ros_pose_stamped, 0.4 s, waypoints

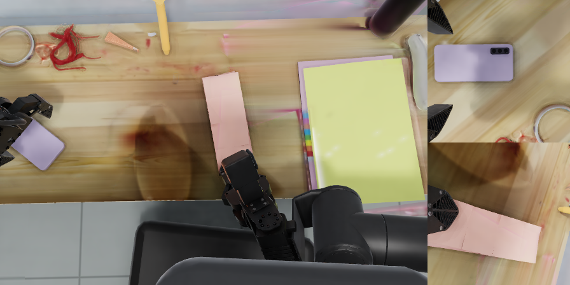R 264 24 23, 51 34 -79, 56 -83 0, 0. L 264 417 68, 7 11 -99, 86 -51 1, 96. Camera 156 45 846, 18 2 -98, 14 -99 0
right_pose: {position: {x: 0.2642, y: 0.0243, z: 0.0228}, orientation: {x: -0.903, y: -0.279, z: -0.312, w: 0.095}}
right_gripper: {position: 0.0000}
left_pose: {position: {x: 0.2643, y: 0.4174, z: 0.0685}, orientation: {x: -0.868, y: -0.493, z: -0.059, w: 0.028}}
left_gripper: {position: 0.0961}

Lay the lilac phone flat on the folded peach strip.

right_pose: {position: {x: 0.2642, y: 0.0243, z: 0.0228}, orientation: {x: -0.903, y: -0.278, z: -0.312, w: 0.095}}
left_pose: {position: {x: 0.2595, y: 0.4306, z: 0.0577}, orientation: {x: -0.859, y: -0.507, z: -0.061, w: 0.031}}
left_gripper: {position: 0.0982}
